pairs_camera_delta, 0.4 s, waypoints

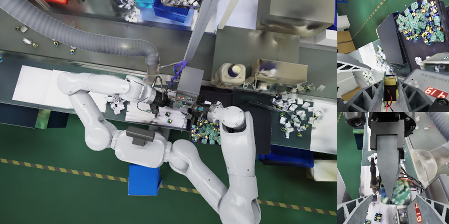R 74 -29 668, -71 -23 66, 30 -95 -1, 50. L 51 -37 689, 81 25 53, -46 -28 84, 16. Camera 1142, 0 -10 -100

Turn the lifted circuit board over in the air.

R: position x=+10 y=+1 z=-6 rotation rx=+0.3 ry=-0.3 rz=+0.3 grip=+1 | L: position x=-1 y=+0 z=+0 rotation rx=+38.5 ry=+12.0 rz=+24.6 grip=-15
